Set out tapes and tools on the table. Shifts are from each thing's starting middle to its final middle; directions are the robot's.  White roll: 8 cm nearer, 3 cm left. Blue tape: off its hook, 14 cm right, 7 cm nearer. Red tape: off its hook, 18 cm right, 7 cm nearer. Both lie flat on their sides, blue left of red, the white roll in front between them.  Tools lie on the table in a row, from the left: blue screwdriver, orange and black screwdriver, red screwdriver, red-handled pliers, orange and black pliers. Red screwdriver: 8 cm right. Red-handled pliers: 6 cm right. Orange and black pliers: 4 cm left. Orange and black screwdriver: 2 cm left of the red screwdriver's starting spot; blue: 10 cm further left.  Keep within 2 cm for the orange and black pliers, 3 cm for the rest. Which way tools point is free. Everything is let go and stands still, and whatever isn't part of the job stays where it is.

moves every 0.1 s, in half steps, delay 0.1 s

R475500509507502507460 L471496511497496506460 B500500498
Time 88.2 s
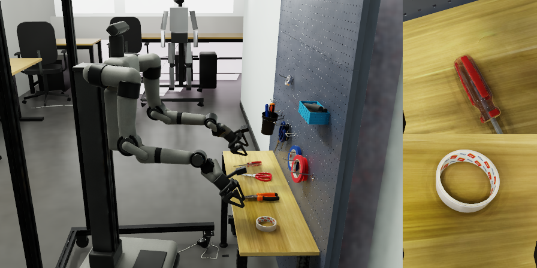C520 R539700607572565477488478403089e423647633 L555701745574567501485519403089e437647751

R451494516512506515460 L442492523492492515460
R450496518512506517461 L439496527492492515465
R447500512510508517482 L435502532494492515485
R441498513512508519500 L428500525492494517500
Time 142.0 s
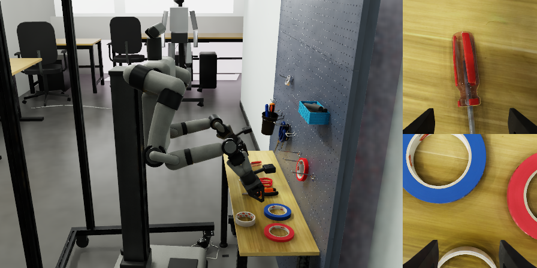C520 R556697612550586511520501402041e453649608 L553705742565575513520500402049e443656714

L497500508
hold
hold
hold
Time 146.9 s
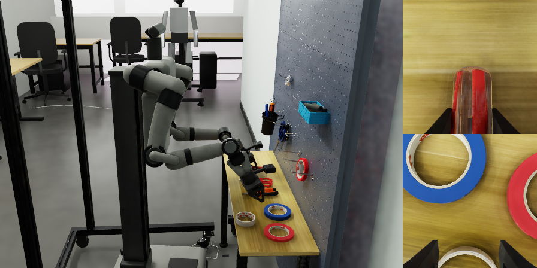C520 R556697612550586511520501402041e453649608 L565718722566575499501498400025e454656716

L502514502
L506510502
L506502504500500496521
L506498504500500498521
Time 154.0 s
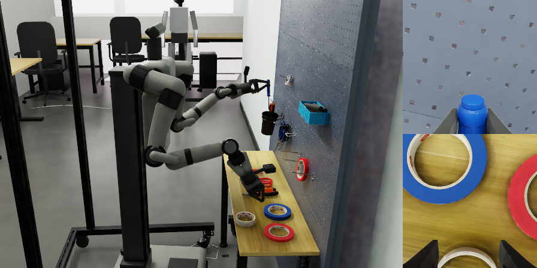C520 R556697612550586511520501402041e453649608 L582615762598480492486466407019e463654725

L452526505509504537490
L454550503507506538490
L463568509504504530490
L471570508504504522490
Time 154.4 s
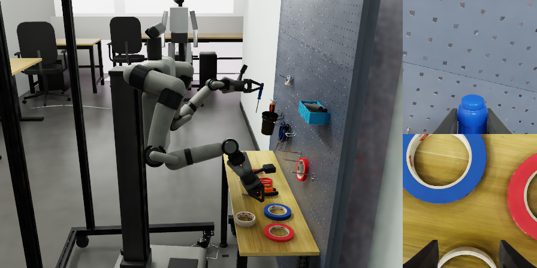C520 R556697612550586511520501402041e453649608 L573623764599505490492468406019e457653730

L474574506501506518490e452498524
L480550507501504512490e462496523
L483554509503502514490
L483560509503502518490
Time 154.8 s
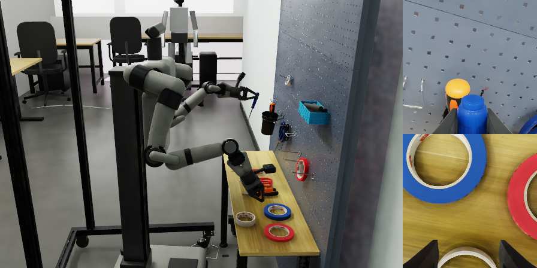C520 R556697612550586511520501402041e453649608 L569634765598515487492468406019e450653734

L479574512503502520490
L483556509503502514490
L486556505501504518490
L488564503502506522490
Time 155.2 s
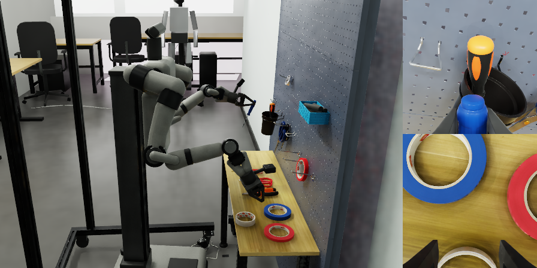C520 R556697612550586511520501402041e453649608 L565646768596526487495469405019e446652737

L488576505504506526490e482486535
L492552501503506518490e486488529
L490554505503504520490
L492566505504504526490
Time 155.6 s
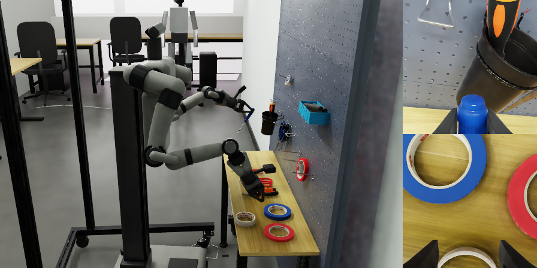C520 R556697612550586511520501402041e453649608 L563657768591539485496471404019e444650742

L492572505504504528490
L494566506504504526490
L495568508504504528490
L495566508504504526490
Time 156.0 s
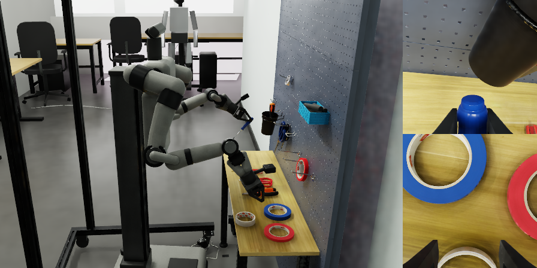C520 R556697612550586511520501402041e453649608 L561672769581556483499472404019e446648747

L497564508506504526490
L497568510506504528490
L497562508506504526490
L499562512506504526490
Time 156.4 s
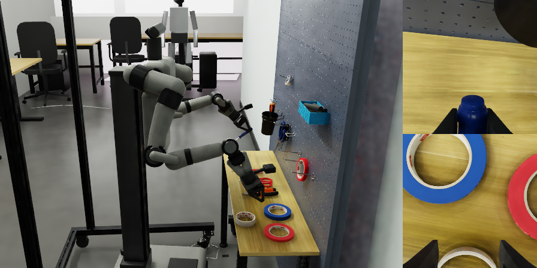C520 R556697612550586511520501402041e453649608 L560688770567572482501475403019e451645753

L503566510506504528490
L505564510506502526490
L515558511506502522490
L523562510504504522490
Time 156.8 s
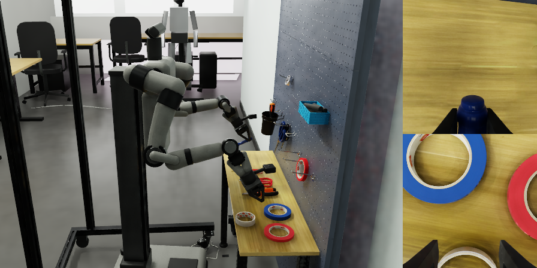C520 R556697612550586511520501402041e453649608 L561703771552584483503478402019e460642756

L529562510504504522490
L525530508503502512490
L534514504502502504490
L538522501500502504490
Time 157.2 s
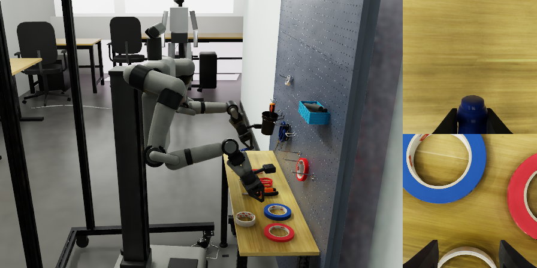C520 R556697612550586511520501402041e453649608 L565711774543589485503482402019e471638757

L536526495
L533518492498502502490
L528514494
L523510490
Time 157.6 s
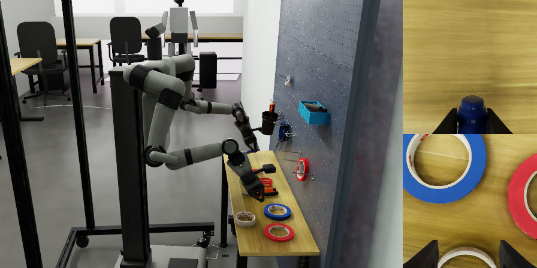C520 R556697612550586511520501402041e453649608 L570715774541590486503483402019e479635756

L518508493
L511512491498502502490
L509514489
L509514489
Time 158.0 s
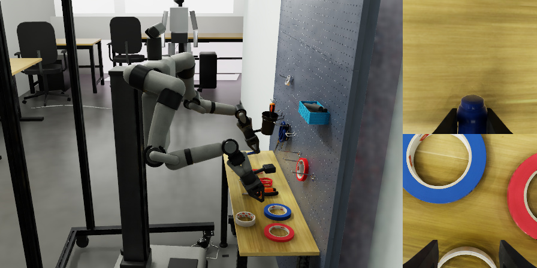C520 R556697612550586511520501402041e453649608 L572717774540590486503483401019e483633755

L509514489
L503512490
L501506488496502500520
L501506490496502500520
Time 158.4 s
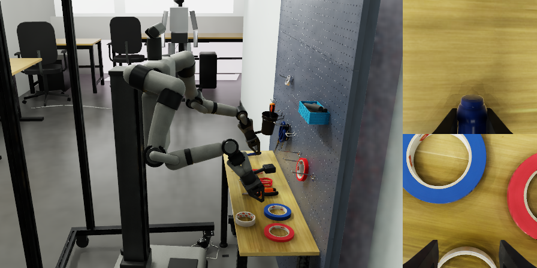C520 R556697612550586511520501402041e453649608 L573719774541590486503483402027e486632754

L499506490498502500518
L501502490
L501502490
L499502492
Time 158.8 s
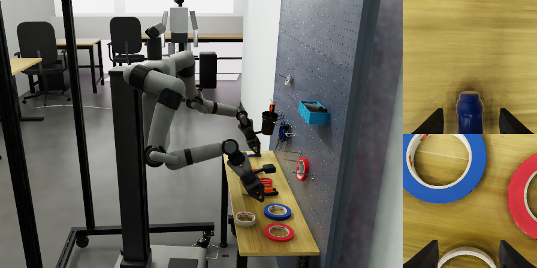C520 R556697612550586511520501402041e453649608 L574719774541590485503483402037e486632753

L500502494
hold
L500502496
hold
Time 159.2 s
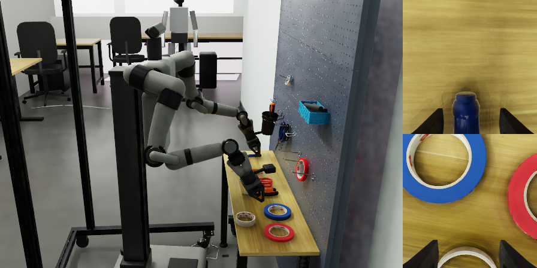C520 R556697612550586511520501402041e453649608 L574719773541590485503482402037e486633753

hold
hold
hold
L472488498500500496500
L445478494499500492500
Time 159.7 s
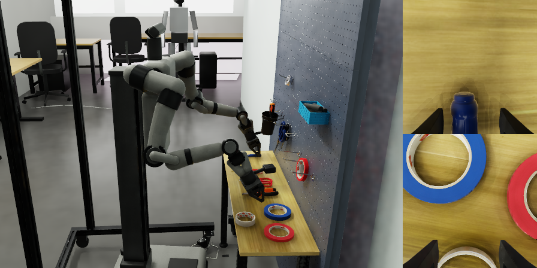C520 R556697612550586511520501402041e453649608 L574717770543589483501481402037e482634754

L418484504504498494500
L431504517506496502500
L456482503499498490500
L476442498496496472500
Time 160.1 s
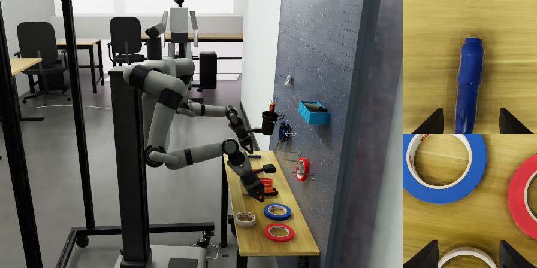C520 R556697612550586511520501402041e453649608 L563714769548586482501479402037e464641756

L484428505497496464515
L488444501496496466515
L498444494493498464508
L505432492491498463500
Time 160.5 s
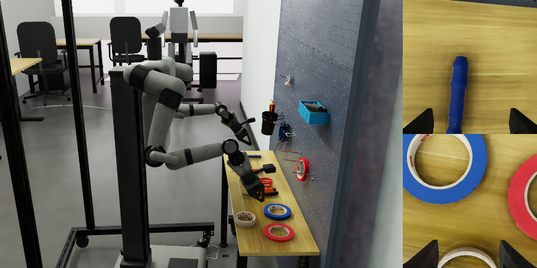C520 R556697612550586511520501402041e453649608 L563697770572567481496477403051e450645753

L505432492491498463500
L506432496491496463500
L506434494491496463500
L506430496491496463500
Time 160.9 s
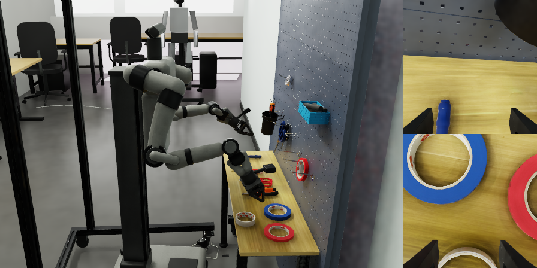C520 R556697612550586511520501402041e453649608 L565684769586547480492474404051e443648748

L506430496491498463500
L506428498491498463500
L506428496491496463500
L506428498493496462500
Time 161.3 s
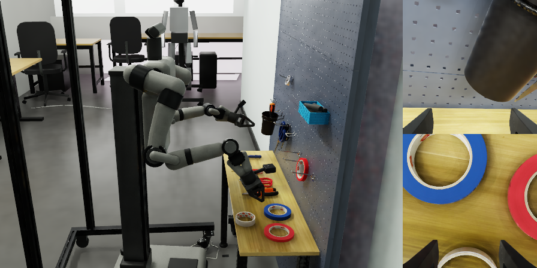C520 R556697612550586511520501402041e453649608 L567668767596518479485471405051e440651741

L506428498493496462500
L506426500491496463500
L508424497491498461500
L508424497491498461500
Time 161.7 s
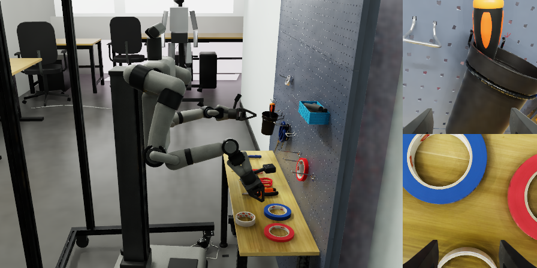C520 R556697612550586511520501402041e453649608 L568655766598494480479472406051e441652736

L506456500494498476500
L502488502498498494500
L500500504
hold
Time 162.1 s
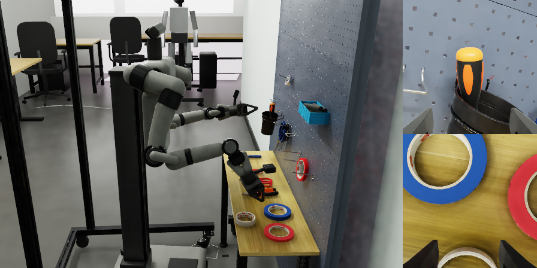C520 R556697612550586511520501402041e453649608 L570650766597484481477471407051e445653735

L500500504
L500500504
L528492498501500508500
L556484492501500516500
L569472485501500516500
L571472485503500508500
L573484487
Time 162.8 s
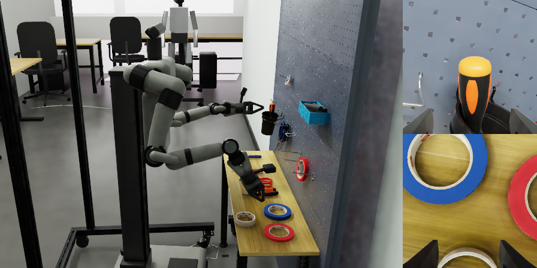C520 R556697612550586511520501402041e453649608 L580646764598492481480469407051e451652737

L566494491
L534494500500498500460
L510494503500498498460
L500502504500500500463
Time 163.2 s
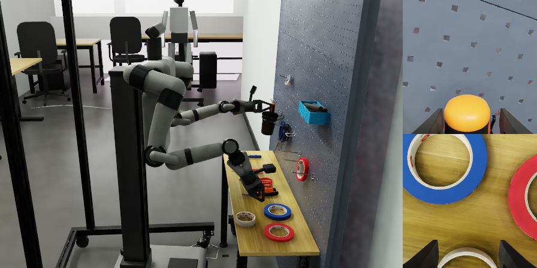C520 R556697612550586511520501402041e453649608 L589645762598492481479469407028e459651739

L500504504502500502473
L500504504500500502473
L500504502500498500473
L500470502
L500438502
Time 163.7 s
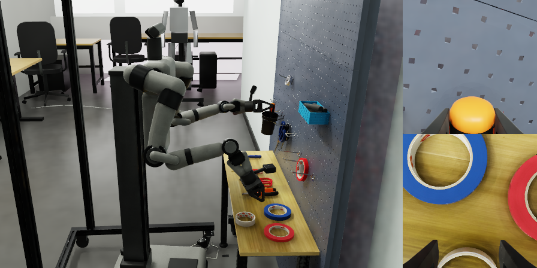C520 R556697612550586511520501402041e453649608 L589645762598493481480469407028e459651739

L500410502
L502400500
L502402498
L502406498
